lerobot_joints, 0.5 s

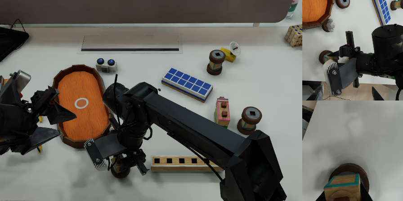R joints 46 138 124 -68 -21 -74, 302 94 42, -18 33 -93, 87 49 1, 31. L joints -8 71 75 -59 25 -43, 293 186 242, 44 -50 -75, 29 -70 65, 54. Camera -1 3 698, 61 1 -79, 0 -100 -2
{"right_j1.pos": 46.4, "right_j2.pos": 137.6, "right_j3.pos": 123.7, "right_j4.pos": -68.2, "right_j5.pos": -20.8, "right_j6.pos": -73.8, "right_grip.pos": 35, "left_j1.pos": -7.6, "left_j2.pos": 70.5, "left_j3.pos": 75.4, "left_j4.pos": -59.0, "left_j5.pos": 25.5, "left_j6.pos": -42.7, "left_grip.pos": 61}

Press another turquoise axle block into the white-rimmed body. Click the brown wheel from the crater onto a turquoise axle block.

{"right_j1.pos": 46.5, "right_j2.pos": 136.8, "right_j3.pos": 121.8, "right_j4.pos": -67.0, "right_j5.pos": -21.1, "right_j6.pos": -73.7, "right_grip.pos": 71, "left_j1.pos": -7.6, "left_j2.pos": 70.5, "left_j3.pos": 75.4, "left_j4.pos": -59.0, "left_j5.pos": 25.5, "left_j6.pos": -42.7, "left_grip.pos": 62}
